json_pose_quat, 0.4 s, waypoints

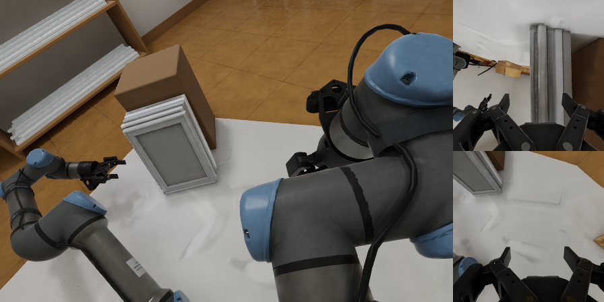R 450 -176 424, 23 33 -92, 36 -90 -23, 88. L 587 630 190, 24 -93 -27, 93 30 -23, 87. Camera 152 -202 881, 56 39 -73, 24 -92 -31
{"right": {"position": [0.450, -0.176, 0.424], "rotation": [0.144, -0.965, -0.168, -0.142], "gripper": 0.088}, "left": {"position": [0.587, 0.630, 0.190], "rotation": [0.430, 0.410, 0.682, -0.427], "gripper": 0.087}}

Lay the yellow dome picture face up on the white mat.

{"right": {"position": [0.522, -0.034, 0.415], "rotation": [0.326, -0.898, -0.292, -0.055]}, "left": {"rotation": [0.430, 0.409, 0.682, -0.427], "gripper": 0.088}}
